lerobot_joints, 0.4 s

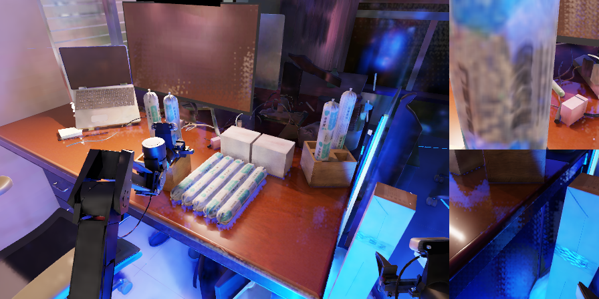R joints 1 1 0 -11 -1 -1, 240 -295 85, 97 4 -25, 4 -100 -1, 88. L joints -2 130 85 47 5 -2, 649 270 147, 99 -11 -1, -11 -99 2, 39. Camera -127 79 588, 85 2 -53, 2 -100 -1
{"right_j1.pos": 1.3, "right_j2.pos": 1.3, "right_j3.pos": 0.0, "right_j4.pos": -11.2, "right_j5.pos": -1.0, "right_j6.pos": -1.0, "right_grip.pos": 100, "left_j1.pos": -1.6, "left_j2.pos": 130.0, "left_j3.pos": 84.9, "left_j4.pos": 46.9, "left_j5.pos": 5.1, "left_j6.pos": -1.7, "left_grip.pos": 44}

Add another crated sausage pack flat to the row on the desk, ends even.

{"right_j1.pos": 1.3, "right_j2.pos": 1.3, "right_j3.pos": 0.0, "right_j4.pos": -11.2, "right_j5.pos": -1.0, "right_j6.pos": -1.0, "right_grip.pos": 100, "left_j1.pos": -1.4, "left_j2.pos": 126.1, "left_j3.pos": 87.5, "left_j4.pos": 40.6, "left_j5.pos": 5.4, "left_j6.pos": -2.3, "left_grip.pos": 0}
